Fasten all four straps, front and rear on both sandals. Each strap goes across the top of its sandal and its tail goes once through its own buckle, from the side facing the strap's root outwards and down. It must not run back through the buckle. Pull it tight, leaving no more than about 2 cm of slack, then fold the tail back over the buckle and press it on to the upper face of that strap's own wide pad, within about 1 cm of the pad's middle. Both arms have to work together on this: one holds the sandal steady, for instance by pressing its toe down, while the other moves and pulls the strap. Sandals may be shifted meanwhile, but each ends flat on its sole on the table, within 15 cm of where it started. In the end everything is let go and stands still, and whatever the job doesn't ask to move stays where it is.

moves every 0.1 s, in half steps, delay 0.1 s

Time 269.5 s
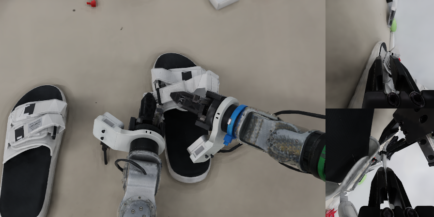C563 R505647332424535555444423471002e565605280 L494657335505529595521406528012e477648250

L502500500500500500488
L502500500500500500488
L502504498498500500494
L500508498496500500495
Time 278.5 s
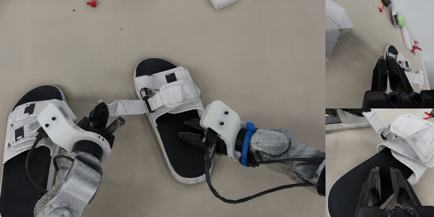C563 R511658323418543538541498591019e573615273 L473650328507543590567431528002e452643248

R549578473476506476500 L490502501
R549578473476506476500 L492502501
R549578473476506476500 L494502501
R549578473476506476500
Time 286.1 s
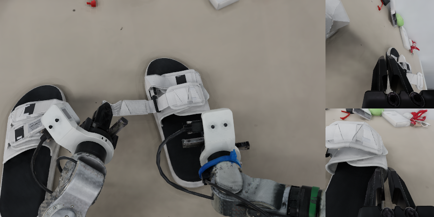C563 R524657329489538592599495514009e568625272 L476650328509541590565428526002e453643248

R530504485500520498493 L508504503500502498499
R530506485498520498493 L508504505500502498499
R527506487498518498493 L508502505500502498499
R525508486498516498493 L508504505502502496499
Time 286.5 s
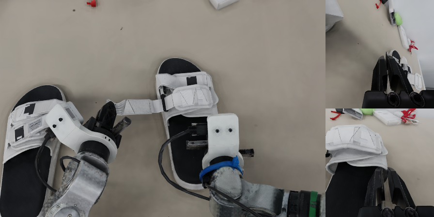C563 R527657327497538593600495505009e568626272 L477651329511541591564427525002e454644248

R523508488500514498493 L506502505
R521510488500514498493 L504502504
R523510488498516498493 L504502504500502500499
R523512488498514498493 L503502506
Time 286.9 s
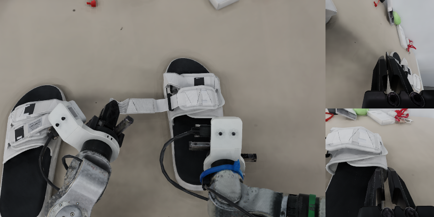C563 R530657326505537593600495497008e568627271 L478651329513539591563426523002e455644249

R519512490496510498493 L502502504
R515510491496506498493
R513512491496506496493
R513510491496504498493
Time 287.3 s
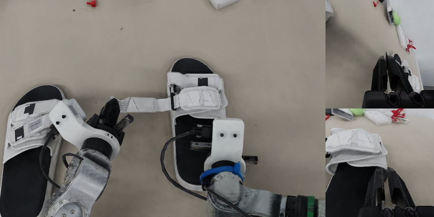C563 R531657325507536593600496494008e568628271 L479651330513539591563426523002e455644249

R513510493496504498493
R511510495
R509510495
R509510495
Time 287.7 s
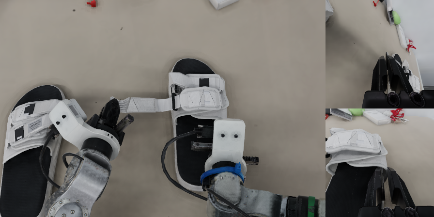C563 R531657325508537593600495493008e568628271 L479651330513539591563426523002e455644249

R509510495 L494500497
R509510495 L488502497
R509510495 L488502497
R509510495 L486500497
R509510495 L484500494
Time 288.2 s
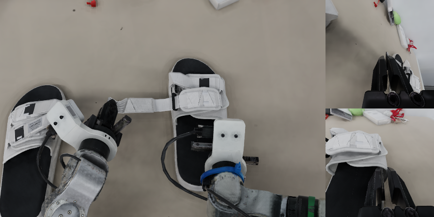C563 R531657325508537593600495493008e568628271 L478651330513539591564426522002e454644249

R509510495 L486500495
R509510495 L492500497
R509510495 L496500498
R509510495 L496500498
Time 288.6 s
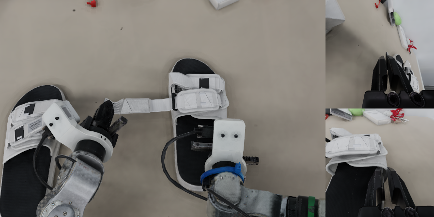C563 R531657325508537593600495493008e568628271 L476651329513539591564426522002e453643248

R509510495 L496500498
R509510495 L496500498
R509510495
R509510495
R509510495
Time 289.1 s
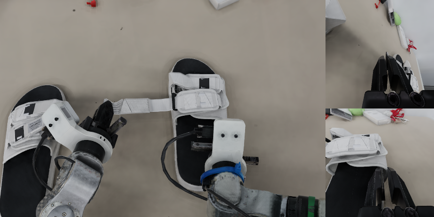C563 R531657325508537593600495493008e568628271 L476651329514539591563426522002e453643248

R509510495
R509510495
R509510495
R509510495 L508480497510498505499
R509510495 L517458492517496512499
R509510495 L525442490524496518499
R509510495 L533438489524498520499
R509508495496502498508 L537442490524500522499
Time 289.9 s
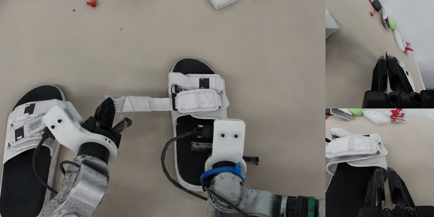C563 R531657325508537593600495493008e568628271 L477645328508532594568429518002e454644248

R509508495 L541442490524502524499
R507506491496502498514 L543446492523504528499
R507502489498500498511 L545450492523504530499
R504496480498492502516 L549460495521506536499
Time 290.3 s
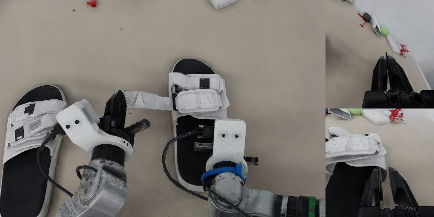C563 R533657325510537592599494492017e569627270 L483636327505520598578438509002e456644250

R499492474498484504511 L553466495518508540499
R501486470499476506506 L555472497516510542499
R503478470499470510500 L553478497514512542499
R515468473501464512500 L552484499512516541499
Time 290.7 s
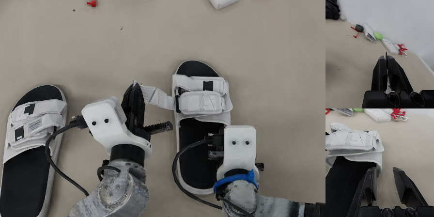C563 R536657321503539592600493500030e574624267 L490629326505511599591458500002e457642255

R519462474503458514500 L550488499510518543499
R526466482501454514500 L550492501508520543499
R527466491501452514500 L548496501508520543499
R524468500501452512496 L548502503506520543499
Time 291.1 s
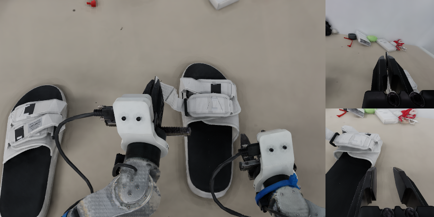C563 R543653317481540589597497522030e585613259 L498626327514507599598482488002e457638260

R524470506501452510500 L546506504506518543499
R521472514501454508492 L544510506506516545499
R520472518501454506494 L542516506506514547499
R518472520502456504492 L539522508504510547499
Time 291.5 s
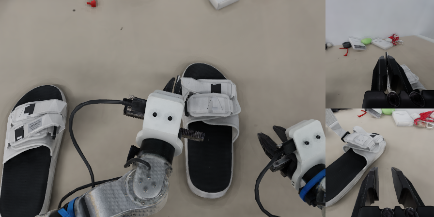C563 R548650318454541579587502550023e588604253 L506625327523508597597507476002e458633265

R522470522504456502495 L539526510504506547499
R524470522504456502492 L537530512506504547499
R524470524504456500494 L533532513506502547499
R526470525504458500494 L527534513505500549499
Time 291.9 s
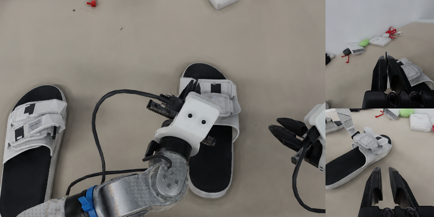C563 R551648321433541562570504572013e588604254 L513629328526512596590533471002e462629269

R528472523504458498500 L523536514505500549499
R523476516504474498500 L517536514503500549499
R517480512506488499500 L515536513503498549499
R508484505506496501500 L509538513503496549499
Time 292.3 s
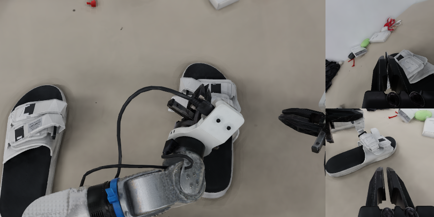C563 R554646324422542546553505585006e585607259 L518635330523518596576557471002e467626273

R501482506506498501500 L505538515503496549499
R499482506508498501500 L499522512503498532499
R499484506506500501500 L495518512501496530499
R499486506506500501500 L495518510501496528499
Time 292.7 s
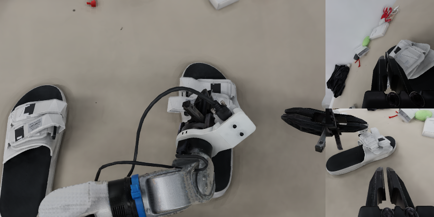C563 R554645324422542546552505585006e585608260 L520641331518523596561574471002e472624275

R500492504 L495518512501496530499
R500494502 L495510510502498520499
L493508507502498518499
L495508508502498520499
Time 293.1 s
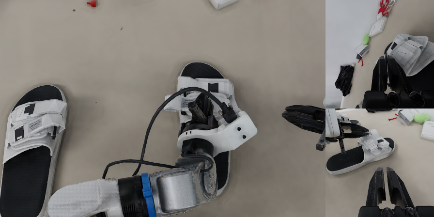C563 R554644324421541546552503585006e585607260 L519644332514526596551581471002e475623275

L495510510502496524499
L493510509502496524499
L493510507500498520499
L493506505501498512499
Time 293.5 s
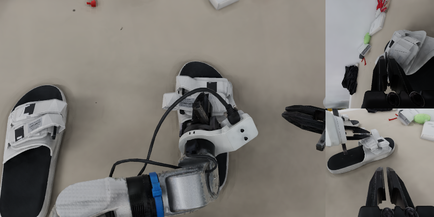C563 R554644324421541546552503585006e585607259 L519646332510527596542586471002e477622276

L495504506501498508499
L497500506
L498500504
L500498504
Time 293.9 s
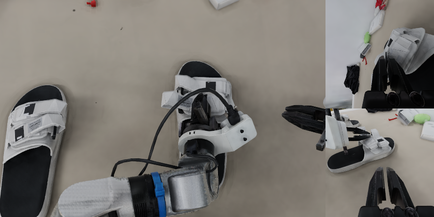C563 R554644324421541546552503585006e585607259 L519647332509528596539587471002e478622276

L500498504
L500498504
L500496502
hold
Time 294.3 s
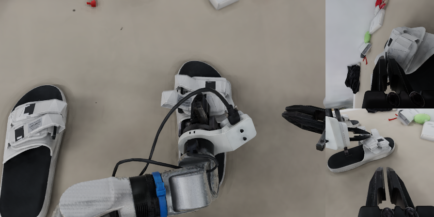C563 R554644324421541546552503585006e585607259 L519647333508528596538588471002e478622276

L502496500
hold
hold
hold
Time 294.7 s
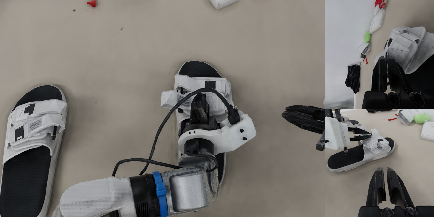C563 R554644324421541547552503585006e585607259 L518647333508528596538588472002e478622276

hold
L506496501
L510498499
L512498499
L512498499
L510498499
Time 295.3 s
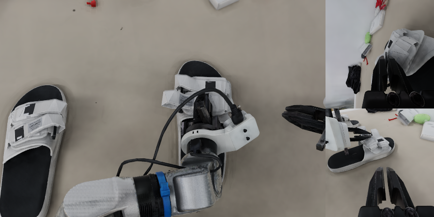C563 R554644324421541547552503585006e585607259 L520646333508527596537588472002e480622276

L508500497
L506500499498500498514
L504500498498500498505
hold
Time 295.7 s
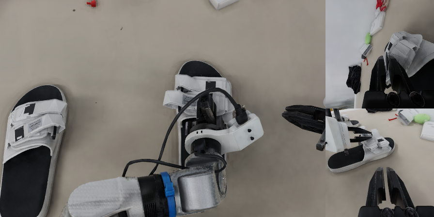C563 R554644324421541547552503585006e585607259 L521646333507526596538588473006e481622276

L502502498
L501500492498500500509
L500498484498500500509
L501492470498500500505
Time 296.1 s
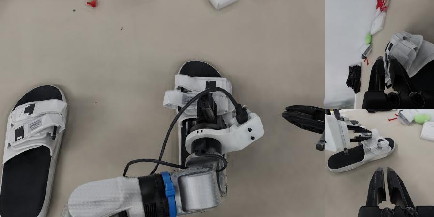C563 R554644324421541547552503585006e585607259 L521645333507527596538588473007e481622276

L498492460
L492484455496500498500
L491478451494502495500
L482478458487506485500
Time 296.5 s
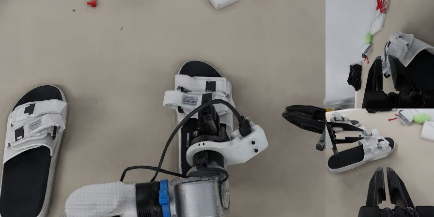C563 R554644324421541547552503585006e585607259 L521642326508527596538588472012e479624275

L475480465482510476500
R494500501498498498500 L468488477475514463506
R486498503 L470496481468518453506e404480493
R461498506493492489500 L467500487465520446506e393476482
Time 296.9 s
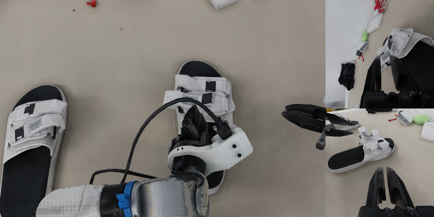C563 R554643325421541547552503585006e585607260 L514639322516535592549578462016e469624274

R439498508490488483500 L475502484461522444500
R416498512484486476500 L477498484463522442505
R403506509481484472500 L475492488465522442500
R397510510481486472500 L473488491467522443505
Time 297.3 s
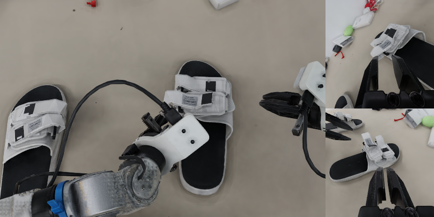C563 R541639328422549539546501589006e582604265 L506642321538547580565548441022e451621268

R400516512482488474500 L470484495469520443500
R443518509488494483500 L464484497469518443505
R483514504493500489500 L460484496469516443500
R508508503499504494500 L474484499480510462500
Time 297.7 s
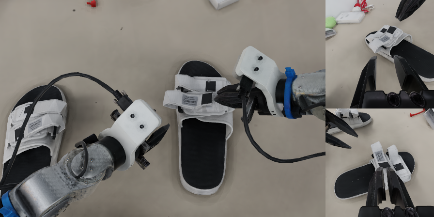C563 R525640330425560529539504592006e575603273 L499642320561546565567513427028e441620259

R500504500 L488486503492504481500
L498490500499502492500
L498494500
L498494502
